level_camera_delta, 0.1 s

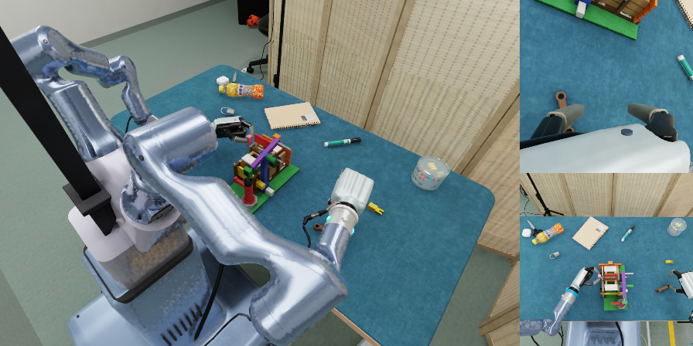R 202 615 505, -16 82 55, 48 -43 77, 49, tips -6 62 135, -4 131 142, -12 86 85, -30 85 81, -49 91 78. L -36 653 756, 75 17 -64, 65 2 76, 14, tips -8 75 133, -6 116 139, 5 86 86, 23 87 81, 41 93 79. Camera 780, 0 73 68, 100 0 0

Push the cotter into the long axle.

R500500500500500500505t500501500i500500500m500500500 L500501500500500500514t500496501i500503501r500500500
